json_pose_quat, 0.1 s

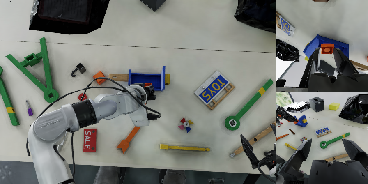R 233 -293 136, 83 37 -42, 40 -91 0, 82. L 341 11 56, 43 -30 -85, -8 93 -37, 31. Camera 145 19 834, 24 2 -97, 10 -100 0
{"right": {"position": [0.233, -0.293, 0.136], "rotation": [0.113, -0.824, -0.173, -0.527], "gripper": 0.082}, "left": {"position": [0.341, 0.011, 0.056], "rotation": [0.212, -0.082, 0.958, -0.173], "gripper": 0.031}}

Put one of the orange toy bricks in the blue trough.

{"right": {"position": [0.233, -0.293, 0.137]}, "left": {"position": [0.370, -0.005, 0.057], "rotation": [0.224, -0.070, 0.951, -0.199], "gripper": 0.000}}
